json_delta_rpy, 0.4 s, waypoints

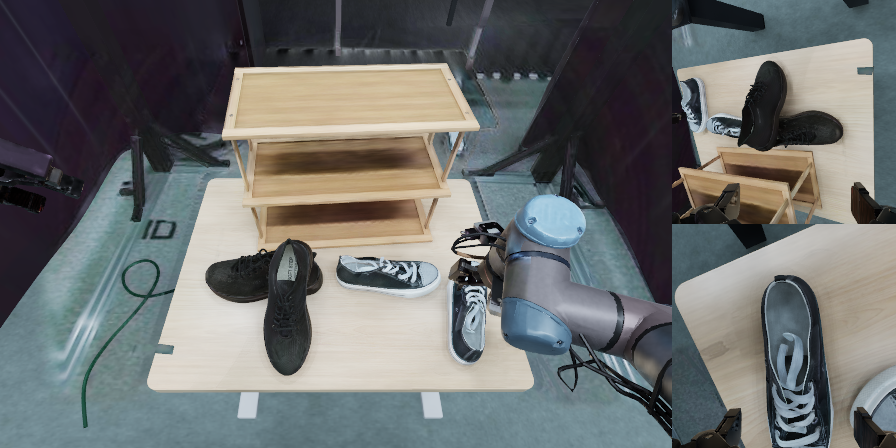R 398 -301 109, 16 -8 -98, 37 93 -1, 88. L 373 355 428, 26 -47 -84, 14 88 -45, 87. Camera 73 2 761, 61 0 -79, 0 -100 0

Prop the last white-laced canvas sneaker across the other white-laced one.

{"right": {"position": {"x": -0.2, "y": 3.1, "z": -13.1}, "rotation": {"roll": -1.5, "pitch": -0.5, "yaw": 2.5}}, "left": {"position": {"x": -2.8, "y": 11.9, "z": 10.9}, "rotation": {"roll": -0.2, "pitch": 0.6, "yaw": -0.2}}}
